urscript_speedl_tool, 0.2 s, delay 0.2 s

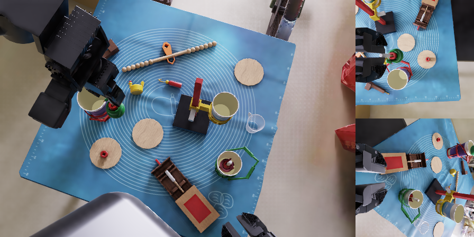R 138 812 -28, -33 74 58, 87 0 50, 21. L -155 681 248, 1 100 2, -89 0 46, 9. Camera 941, 0 96 28, 100 0 0

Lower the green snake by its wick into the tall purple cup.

speedl(in_tool([0.000, 0.000, 0.000, 0.00, 0.00, 0.00]), a=5) # right
rq_move(186) # right
speedl(in_tool([-0.019, 0.127, 0.054, 0.00, -0.02, -0.21]), a=5) # left
rq_move(255) # left
